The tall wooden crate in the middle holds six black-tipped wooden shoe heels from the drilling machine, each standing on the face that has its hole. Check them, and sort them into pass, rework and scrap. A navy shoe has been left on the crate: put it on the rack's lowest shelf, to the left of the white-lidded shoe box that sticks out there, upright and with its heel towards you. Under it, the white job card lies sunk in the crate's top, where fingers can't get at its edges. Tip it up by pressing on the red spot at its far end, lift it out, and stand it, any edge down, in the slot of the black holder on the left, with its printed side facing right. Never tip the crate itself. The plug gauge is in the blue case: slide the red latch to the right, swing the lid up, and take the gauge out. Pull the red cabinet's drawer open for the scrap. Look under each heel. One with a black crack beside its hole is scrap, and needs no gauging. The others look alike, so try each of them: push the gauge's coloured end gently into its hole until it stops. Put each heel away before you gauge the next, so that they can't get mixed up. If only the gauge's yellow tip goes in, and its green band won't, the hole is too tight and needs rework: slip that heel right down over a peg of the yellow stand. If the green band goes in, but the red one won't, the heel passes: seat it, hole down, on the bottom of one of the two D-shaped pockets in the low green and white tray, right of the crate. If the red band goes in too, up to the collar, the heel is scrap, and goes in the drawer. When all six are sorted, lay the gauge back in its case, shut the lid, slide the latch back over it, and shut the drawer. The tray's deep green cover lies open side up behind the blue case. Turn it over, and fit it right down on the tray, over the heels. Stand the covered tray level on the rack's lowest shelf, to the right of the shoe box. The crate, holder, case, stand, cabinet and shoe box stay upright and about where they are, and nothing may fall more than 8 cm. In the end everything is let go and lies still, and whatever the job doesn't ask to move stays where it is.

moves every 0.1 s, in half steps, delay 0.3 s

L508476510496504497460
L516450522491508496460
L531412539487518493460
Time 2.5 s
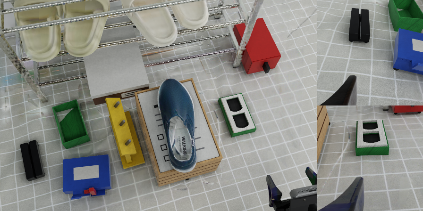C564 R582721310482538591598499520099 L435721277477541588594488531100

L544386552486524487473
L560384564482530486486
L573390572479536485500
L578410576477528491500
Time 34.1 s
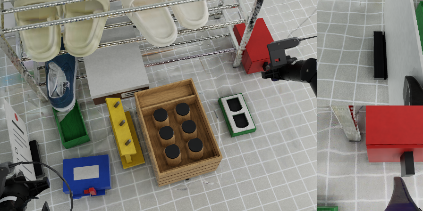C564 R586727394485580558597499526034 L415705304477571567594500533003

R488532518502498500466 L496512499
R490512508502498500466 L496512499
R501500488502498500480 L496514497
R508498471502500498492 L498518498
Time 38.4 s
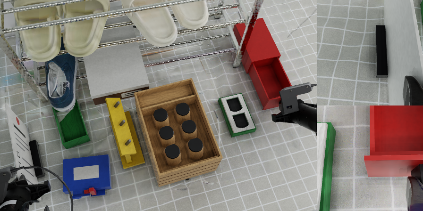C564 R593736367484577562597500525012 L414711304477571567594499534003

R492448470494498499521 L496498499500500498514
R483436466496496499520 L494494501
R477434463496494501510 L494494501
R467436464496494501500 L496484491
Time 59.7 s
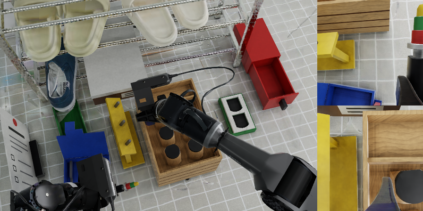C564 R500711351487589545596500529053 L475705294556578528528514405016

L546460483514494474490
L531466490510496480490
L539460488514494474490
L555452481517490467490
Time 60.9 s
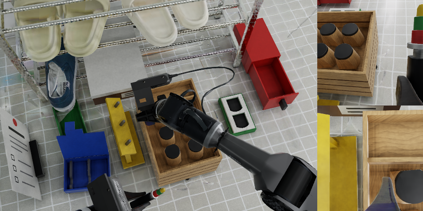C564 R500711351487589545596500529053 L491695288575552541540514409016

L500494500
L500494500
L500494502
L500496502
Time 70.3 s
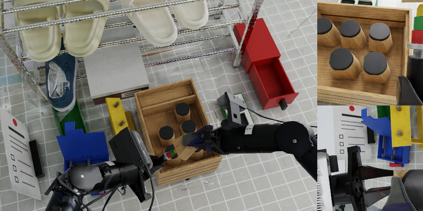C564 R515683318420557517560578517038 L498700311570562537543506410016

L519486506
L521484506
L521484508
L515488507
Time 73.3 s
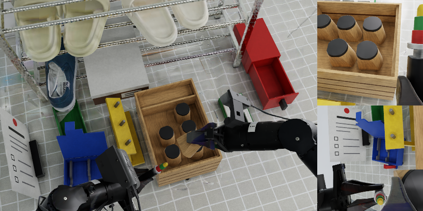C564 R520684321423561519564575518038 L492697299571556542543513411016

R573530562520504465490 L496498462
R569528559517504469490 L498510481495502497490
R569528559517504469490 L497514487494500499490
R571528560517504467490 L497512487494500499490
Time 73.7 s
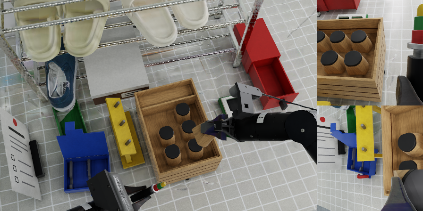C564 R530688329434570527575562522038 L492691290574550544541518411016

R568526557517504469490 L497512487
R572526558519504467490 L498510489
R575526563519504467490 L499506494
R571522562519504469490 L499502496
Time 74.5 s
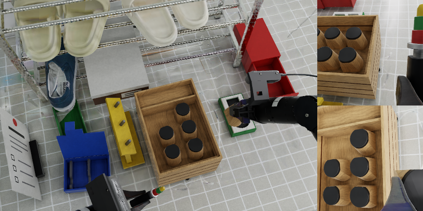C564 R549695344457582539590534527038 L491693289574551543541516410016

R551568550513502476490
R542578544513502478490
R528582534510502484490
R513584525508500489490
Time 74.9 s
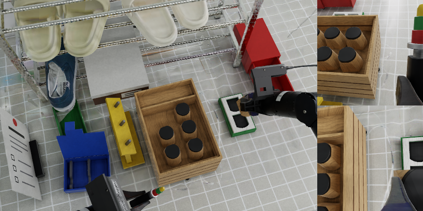C564 R558702353471583548595518527038 L491693288574551543541515410016

R502580519506498493490
R499558514505498495490
R498548512
R498542512
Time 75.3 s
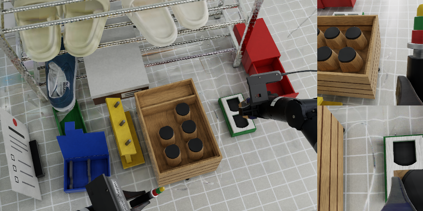C564 R561714356476583550596512526038 L491693288574551543541515410016

R498542510
R498538508
R500532508
R500526508
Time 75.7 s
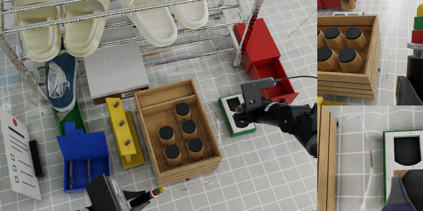C564 R560722357476583550596511527038 L491693288574551543541515410016

R501524506
R501522506
R501522506
R501522506
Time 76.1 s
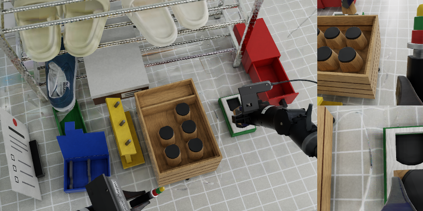C564 R560727357476583550596511527038 L491693288574551543541515410016

R503516505
R504510503
R504506503
R503506505
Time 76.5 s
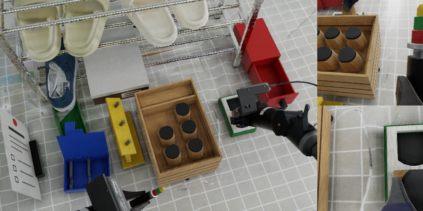C564 R559730358476583550596511527038 L491693288574551543541515410016

R504506503
R504506503
R504504503
R502502502
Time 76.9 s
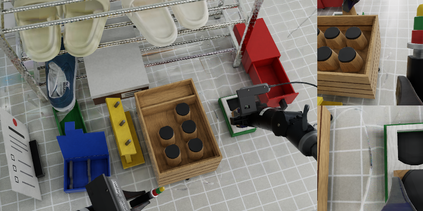C564 R559730358476583551596511527038 L491693288574551543541515410016

hold
hold
hold
R506506501
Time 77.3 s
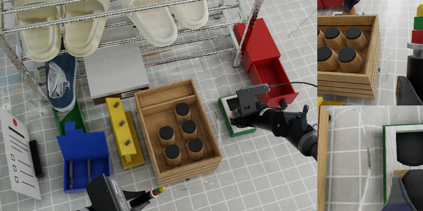C564 R560731358477583551596510527038 L491693288574551543541515410016

R511514504500502500490
R509518504
R508518502
R508510500
R511506498
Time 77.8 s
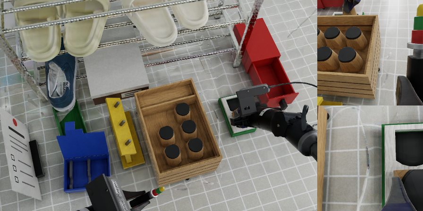C564 R560732358477583551596510528038 L491693288574551543541515410016

R513502497
R515500495
R513498497
R508494500
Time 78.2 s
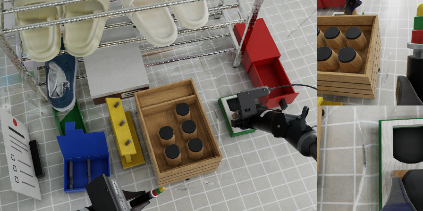C564 R561734358477583551596510528038 L491693288574551543541515410016

R504496501
R500498500
R498500502500500498490
R496504501499500496490
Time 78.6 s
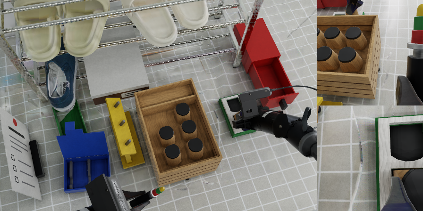C564 R562735357477583551596510528038 L491693288574551543541515410016

R495506503495502493490
R495506505494502489490
R494504507493502486490
R495504503491500486490
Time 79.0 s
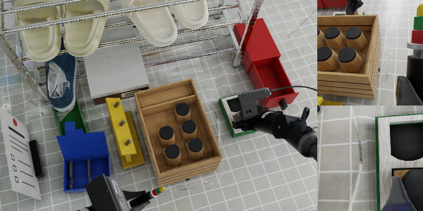C564 R562735357478583551596509527038 L491693288574551543541515410016

R498504502492500490490
R500502500493500494490
hold
hold
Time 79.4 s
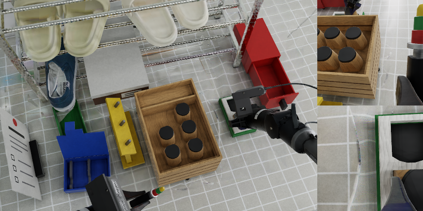C564 R561736358485587548596502527038 L491693288574551543541515410016

hold
hold
hold
hold
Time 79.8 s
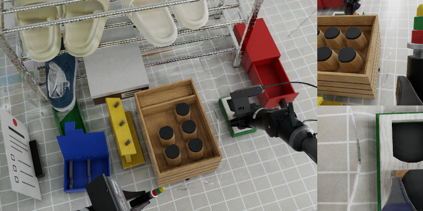C564 R561736358485587547596502527038 L491693288574551543541515410016

R500500500500500498517
R500500500500500500517
R500500500500500500515
hold
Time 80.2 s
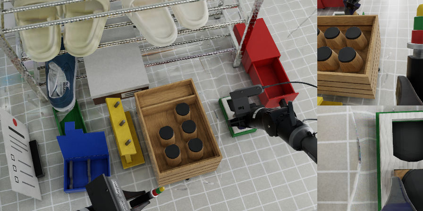C564 R561736358486588546596502527038 L491693288574551543541515410016

hold
hold
hold
R502480500
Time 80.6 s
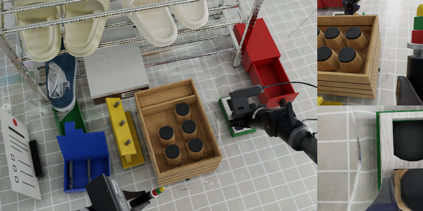C564 R561736358486588546596502527053 L491693288574551543541515410016

R502460500
R504422499
R505392497502502500500
R504370489
R502362482
R475376472
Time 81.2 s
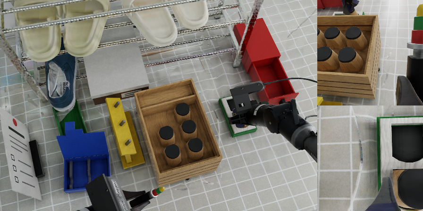C564 R561730358486588545596501527053 L491693288574551543541515410016

R446392464
R426434462
R423468466
R425490470500502498500
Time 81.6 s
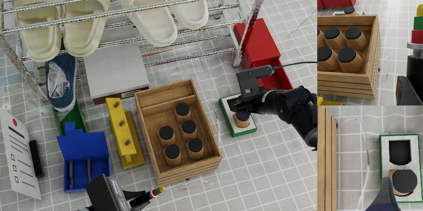C564 R558709356485588546596502527053 L491693288574551543541515410016

R449496481
R448502483
R441504481
R425504478
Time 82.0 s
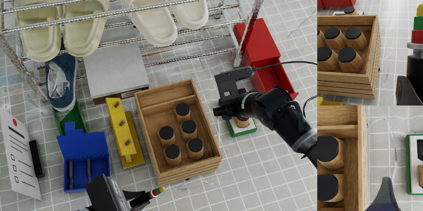C564 R543703350485588545596502528053 L491693288574551543541515410016

R446502485
R448502485500500498500
R440502483
R426502480
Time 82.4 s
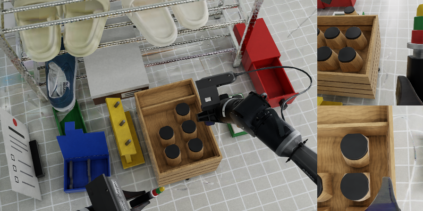C564 R532704346486588545596501528053 L491693288574551543541515410016

R446502485
R446502485
R444502484
R436502483
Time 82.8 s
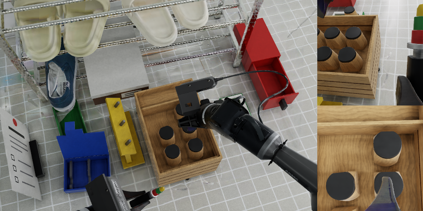C564 R521704343486588544596501530053 L491693288574551543541515410016

R446502485
R461510490
R473516494
R480520496
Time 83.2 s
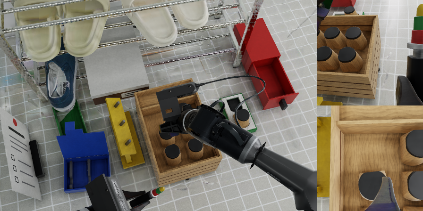C564 R511705340486588544596500529053 L491693288574551543541515410016

R482518498
R484514501
R484510501
R485508501
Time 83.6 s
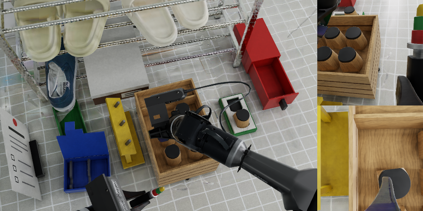C564 R507708338488589544596499528053 L491693288574551543541515410016

R485508501
R485508503
R487506503
R491500504
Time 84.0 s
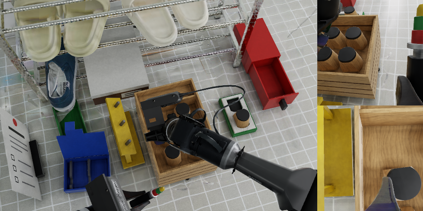C564 R506710338488589544596499528053 L491693288574551543541515410016

R495496505
R495494505
R497494504
R497494505
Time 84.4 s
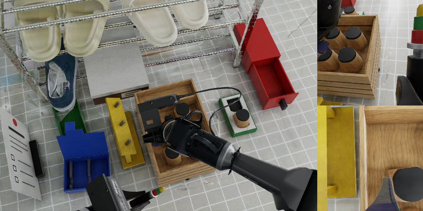C564 R504712338488589544596499528053 L491693288574551543541515410016

R497496504
hold
hold
hold
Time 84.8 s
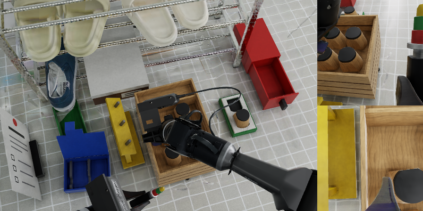C564 R504712338488588545596499528053 L491693288574551543541515410016

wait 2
R502510502500492500500
R503520505500488500500
R505538505500482498500
R505548503498482500500
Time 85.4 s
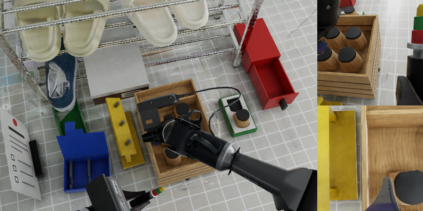C564 R503712338487588546596499529053 L491693288574551543541515410016

R504550501498486500500
R502548498498494502500
R502532498
R504520499
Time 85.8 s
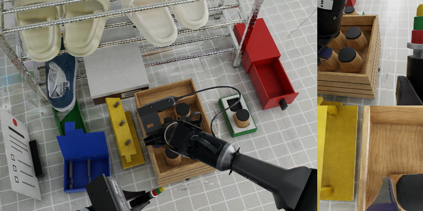C564 R504718339483588545593498538053 L491693288574551543541515410016

R506512501
R506510501
R506510501498500498460
R506510501498500498460
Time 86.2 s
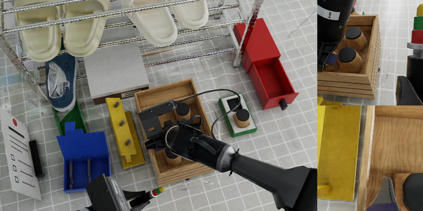C564 R503721339482588544592500539053 L491693288574551543541515410016

R506508501498500498461
R506508501498500498464
R506508501498502498463
R506508501498502498463
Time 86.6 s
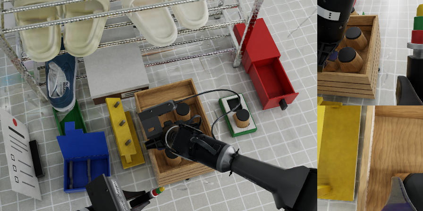C564 R503721339482588544592500539037 L491693288574551543541515410016

R506484501
R506462499
R506434499498502500490
R501406496499500506490
R495402493498498508490
R504404482493498523490
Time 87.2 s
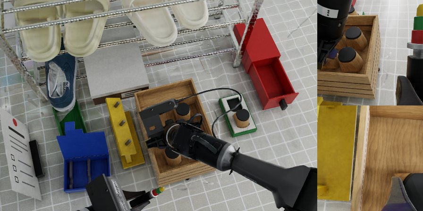C564 R505720339484588544593498538037 L491693288574551543541515410016

R512412472486500536490
R515424466482500545490
R514436464481500549490
R510442463481498549490
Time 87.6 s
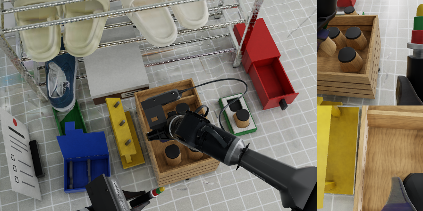C564 R506709339480589541593503537037 L491693288574551543541515410016

R510444463483498552490
R508442463483498552490
R507440465483498554490
R507438465483500552490
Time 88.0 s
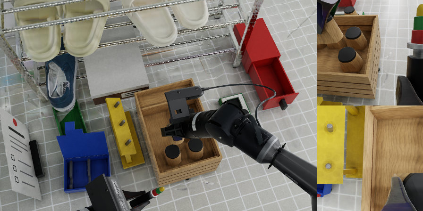C564 R510702334461587531590529532037 L491693288574551543541515410016

R509438465485500552490
R509438465485500552490
R511438468485500552490
R511436466485498552490 L520492523499502494490
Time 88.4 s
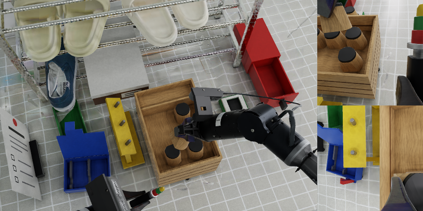C564 R514697329440577521580555525037 L491693288574551543541515410016

R510438463485496550490 L532486541497502487490
R503448468492496537490 L532484541499502487490
R500454471496496530490 L529482547501500488490
R499460475497496524490 L527484545501500488490
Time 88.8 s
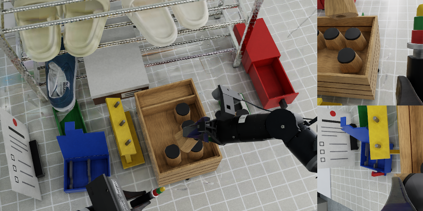C564 R518691325421559515561578514037 L493692289576550541541513410016

R499462477497494522490 L528480541502500490490
R496464479498494518490 L525482536502500490490
R496466479501494516490 L520486531502500492490
R496466481501494515490 L517488526501500494490
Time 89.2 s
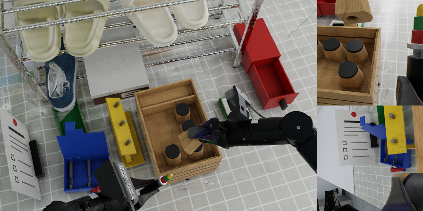C564 R519688323415551515552585510037 L497691295579546540541508409016

R496468481501494515490 L515490524
R495468483501494513490 L515490524503500495490
R495468483501494513490 L515490524503500495490
R495468483501494513490 L515490524
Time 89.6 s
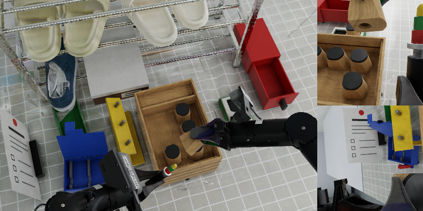C564 R519687322412546513547588507037 L499690299580543541542506410016

R495470483504496511490 L511490517
R495472485504496509490 L508492512
R493474484505494507490 L506494509
R493474486505494507490 L506494509
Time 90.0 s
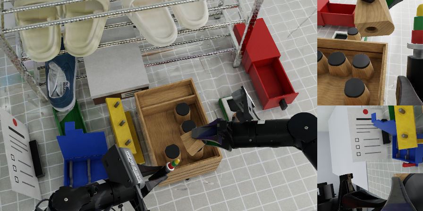C564 R520686322411544512545589506037 L501689302581542541543505410016

R492474488505494507490 L504494509
R494476491505496507490 L504494509
R495482493503498505490 L505496507
R497488495 L504498503
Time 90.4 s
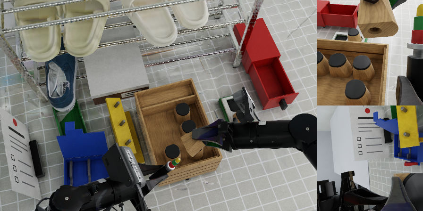C564 R520685321410542512543590507037 L501689302581541541543505410016

R496494497
hold
hold
hold
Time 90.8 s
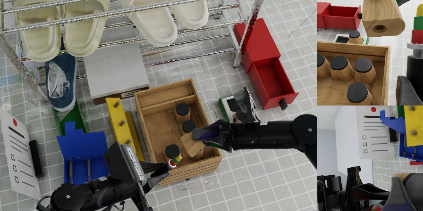C564 R519683320409540512541591508037 L502689303581541541543506410016

hold
R494502499504500489490 L492514509497500505490
R486504497510502480490 L484528517494498511490
R486506499514504472490 L477542522490498516490
R491510504514508472490 L475548519490498520490
R496510507511508476490 L476544517490498520490
